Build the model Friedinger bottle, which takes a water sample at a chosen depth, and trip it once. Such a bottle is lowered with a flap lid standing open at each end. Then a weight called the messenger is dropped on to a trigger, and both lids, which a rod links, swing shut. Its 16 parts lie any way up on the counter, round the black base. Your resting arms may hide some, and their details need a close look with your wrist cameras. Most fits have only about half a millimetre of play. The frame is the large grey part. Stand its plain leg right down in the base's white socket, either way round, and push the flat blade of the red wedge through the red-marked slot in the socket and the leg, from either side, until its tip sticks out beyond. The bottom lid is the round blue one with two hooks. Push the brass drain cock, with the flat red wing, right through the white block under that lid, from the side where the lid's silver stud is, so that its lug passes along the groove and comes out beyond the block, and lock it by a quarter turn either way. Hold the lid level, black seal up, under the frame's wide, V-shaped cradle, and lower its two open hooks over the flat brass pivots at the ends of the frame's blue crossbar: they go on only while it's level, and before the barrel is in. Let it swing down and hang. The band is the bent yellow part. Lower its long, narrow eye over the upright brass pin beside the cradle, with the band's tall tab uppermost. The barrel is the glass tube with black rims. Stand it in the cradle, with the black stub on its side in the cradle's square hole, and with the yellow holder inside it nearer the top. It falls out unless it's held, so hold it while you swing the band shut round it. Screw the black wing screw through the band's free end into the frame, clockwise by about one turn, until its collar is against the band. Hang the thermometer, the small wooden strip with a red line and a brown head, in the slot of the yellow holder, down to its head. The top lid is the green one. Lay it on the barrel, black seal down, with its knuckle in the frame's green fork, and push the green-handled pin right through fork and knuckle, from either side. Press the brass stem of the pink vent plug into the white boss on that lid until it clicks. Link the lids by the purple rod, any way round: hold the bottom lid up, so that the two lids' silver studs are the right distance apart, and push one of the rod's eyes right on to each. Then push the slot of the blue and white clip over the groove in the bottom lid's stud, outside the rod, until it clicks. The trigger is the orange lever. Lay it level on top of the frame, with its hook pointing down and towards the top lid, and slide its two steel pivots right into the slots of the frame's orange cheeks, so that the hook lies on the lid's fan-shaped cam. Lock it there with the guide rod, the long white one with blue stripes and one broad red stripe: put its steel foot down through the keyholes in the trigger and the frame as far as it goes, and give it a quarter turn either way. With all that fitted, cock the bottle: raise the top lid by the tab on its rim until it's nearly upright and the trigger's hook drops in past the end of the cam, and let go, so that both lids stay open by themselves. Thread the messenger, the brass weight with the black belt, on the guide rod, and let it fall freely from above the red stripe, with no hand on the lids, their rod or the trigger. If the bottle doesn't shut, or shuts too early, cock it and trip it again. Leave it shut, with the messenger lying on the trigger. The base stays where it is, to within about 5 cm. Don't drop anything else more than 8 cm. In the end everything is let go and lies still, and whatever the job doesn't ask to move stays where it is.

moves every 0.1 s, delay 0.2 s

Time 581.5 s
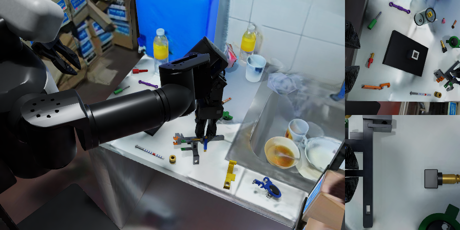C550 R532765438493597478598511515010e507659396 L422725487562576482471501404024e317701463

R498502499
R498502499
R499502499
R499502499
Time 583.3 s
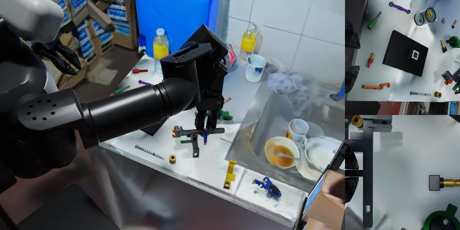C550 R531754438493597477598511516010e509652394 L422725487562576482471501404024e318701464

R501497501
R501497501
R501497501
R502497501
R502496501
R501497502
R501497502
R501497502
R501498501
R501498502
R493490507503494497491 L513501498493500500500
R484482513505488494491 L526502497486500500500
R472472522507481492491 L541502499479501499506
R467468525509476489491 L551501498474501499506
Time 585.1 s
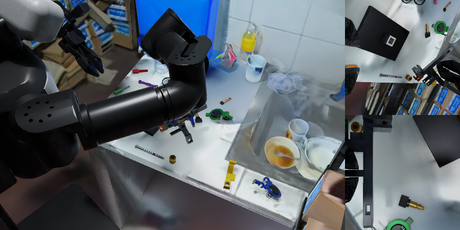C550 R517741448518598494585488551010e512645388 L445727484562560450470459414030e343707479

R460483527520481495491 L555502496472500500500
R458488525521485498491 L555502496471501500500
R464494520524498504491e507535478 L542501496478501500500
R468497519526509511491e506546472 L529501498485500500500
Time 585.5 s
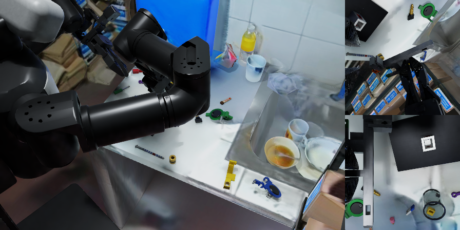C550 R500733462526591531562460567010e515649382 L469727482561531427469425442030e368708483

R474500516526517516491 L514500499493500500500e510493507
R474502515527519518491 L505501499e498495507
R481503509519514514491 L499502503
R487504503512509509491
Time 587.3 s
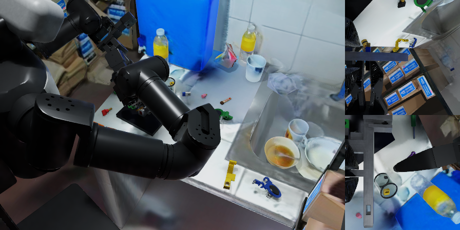C550 R485733471520571567586455523010e514674364 L476727481561522424469418452030e378705485

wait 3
L506504491
L513508482500501499500
L514507478
L513505481
L508503488
L505501492
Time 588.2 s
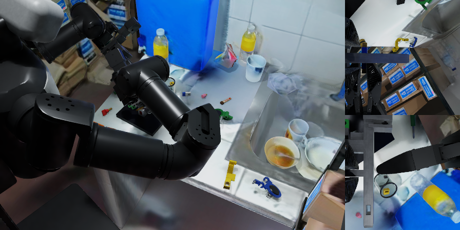C550 R485732471520571567586455523010e514674364 L481730475561522424469418452030e380707482

L502501496500500500470
L501500497499500500470e496498504
L500500498499500500480e496498505
L499501500500500500485
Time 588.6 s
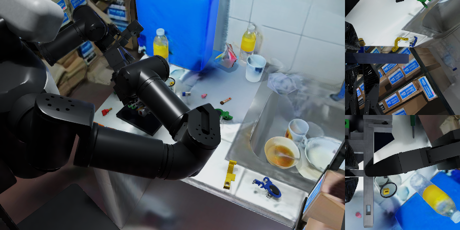C550 R485733471520571567586455523010e514674364 L483730473561521423468418453016e381708481

L500501499500500500485
L500501499500500500485
R499500500500500500514
R499500500500500500508
R499500500500500500506
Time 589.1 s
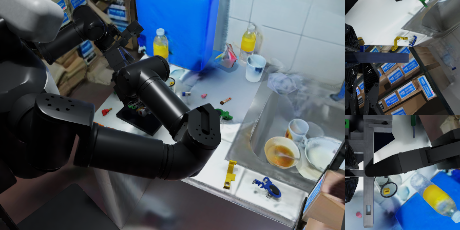C550 R485732471520571567586455523011e514674364 L483730473561521423468418452016e380707482

R500502498 L500498499
R498496491 L500498500
R496490485 L500498500
R496481477
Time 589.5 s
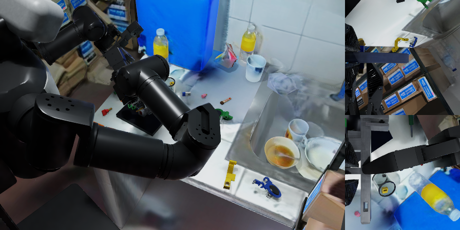C550 R484731471520571568586455522017e515673363 L482731473561521424469418452016e380707482

R494474472
R496478477
R498485484
R500495490
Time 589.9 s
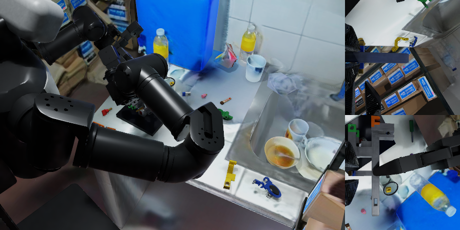C550 R481721462520571568586455522017e516670360 L482731473561521423468418453016e380707482

R501500496
R501503497
R501503497
R501503497
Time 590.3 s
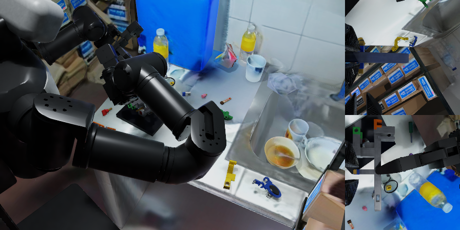C550 R481719460520570568586454522017e517667356 L483731473561521423468418453016e378709479

R501504497
R501504497
R501504497
R500504497
R500504497
R500503497
R500503498
R501503498
R501503498
R513498494500497497500 L498497507503493495490
R525493490500495494500 L497493514505486491490
R540486486502494490500 L493490521505479485490
R546482484503492489500 L492487526507475481490
R545493479503491487500 L489489529507473481490e464525443
R540506477503490485500 L489488528507473481490e467518442
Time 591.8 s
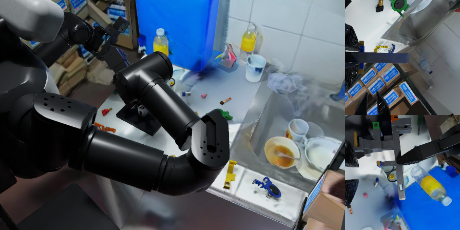C550 R495714456520566572577444529017e516662342 L482726482582512445468430436016e370716467

R531531471501488484500 L488492525503474482490
R527548467501486482500e474496445 L489493520498476482490
R522561464500485482500e475500456 L491498514488478484490
R522567462500485481500e481501469 L492501510481480486490e483499463
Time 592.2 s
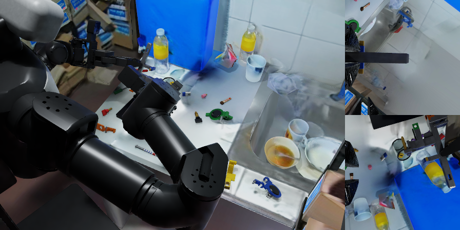C550 R509715451522553582556424534017e510657321 L478720494597489479477442422016e360722445

R503563472499488484500 L492508504472485488490e477497474
R486552485499491487500 L494512495467490489490
R462538503501490489500 L496514493463495495490
R455536507501491490500 L496512493460499498490e483496485
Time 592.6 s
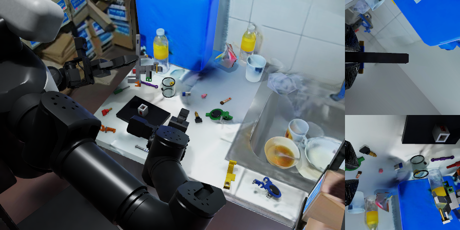C550 R513733443520546587529413539017e505659313 L475719498595469509480424439016e356723432

R459526507501493494500 L496507493460505501490e483496494
R472521502500496497500 L497509490459511505490
R488511500 L497507489462512508490
R495507498 L498507489464512510490
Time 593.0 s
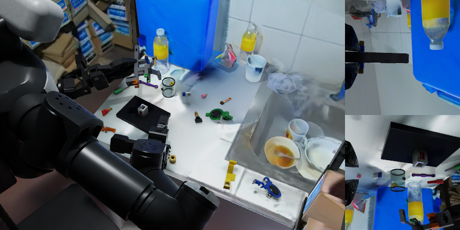C550 R497744447515540590511409539017e507669320 L473725496596483523482402503016e350721427

R500504498 L502508482465514512490e486499514
R500504498 L505507479468515513490e483499523
R500504497 L508508471469517515490
R500504497 L509506471469517514490
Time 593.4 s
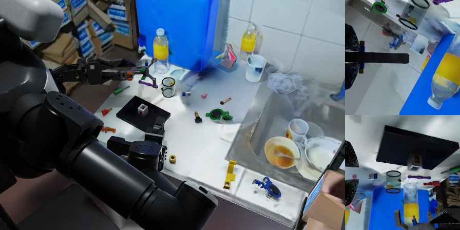C550 R496745447515541590511409539017e507671321 L473729492599507511501413550016e348721430

R500504497 L509503475469516513490e503501534
R500504497 L508504477469516513490e505500540
R500504497 L507506475470517514490
R500502498 L508506476469516514490
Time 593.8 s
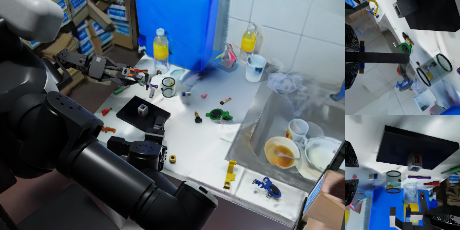C550 R496745447515541590511409539017e507671321 L475733481593528475536456583016e350722442

L506503483476512510490
L505502488483509507490
L503502491490506504490
L503500493494504502490
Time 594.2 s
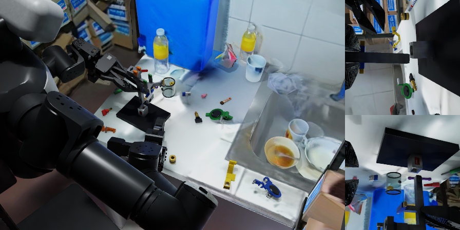C550 R496745447515541590511409540017e507671321 L477736474581528449554496584016e358722451

L501499495497502501490
L501499496
L501498496
L501498496
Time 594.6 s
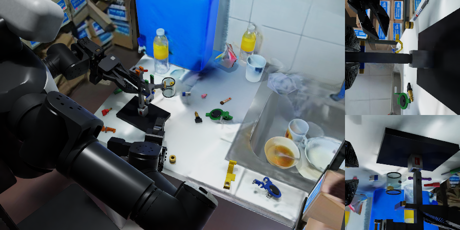C550 R496745446515541590511409540017e507671321 L477736473579527446556501583016e360721454

L501499496
L501499496
L501499497
L500499497
L500499497
L500499497
L500499497
L500499497
L500499497
L500499497
L500500498
hold
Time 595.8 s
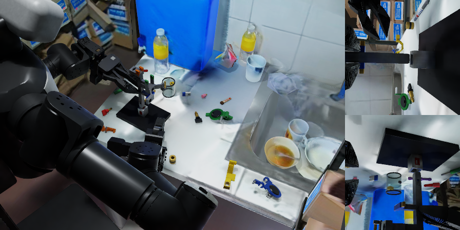C550 R496745446515541590511409540017e507671321 L477736473579527445557501582016e360721453

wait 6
L501501500500500499490
L502503501499499498490
L501503501
L500503502
L500503503
